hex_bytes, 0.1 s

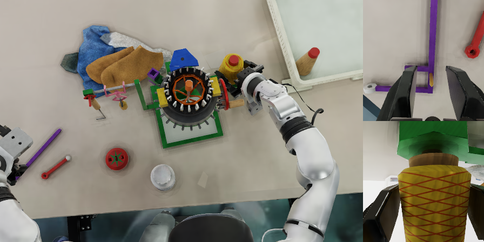R 126 869 368, -44 62 65, -83 0 -56, 63. L -385 876 132, 5 98 18, 78 7 -62, 30. Camera 927, 0 96 26, 100 0 0

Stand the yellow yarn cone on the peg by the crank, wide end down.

8247FC818800800800BBF8008008008008008009CC
